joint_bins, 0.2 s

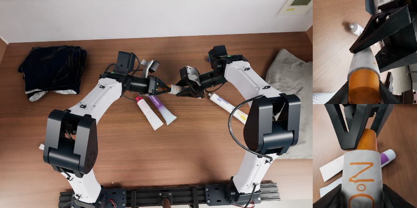R joints 5 119 90 -58 -59 -83, 387 -70 134, -5 86 -51, 100 3 -6, 37. L joints -17 115 80 -26 61 -13, 382 -17 151, -2 -91 -42, -34 -39 86, 28. Camera 72 27 796, 36 -1 -93, -4 -100 -1

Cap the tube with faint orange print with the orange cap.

128 129 129 127 128 127 50 128 129 129 128 128 129 55
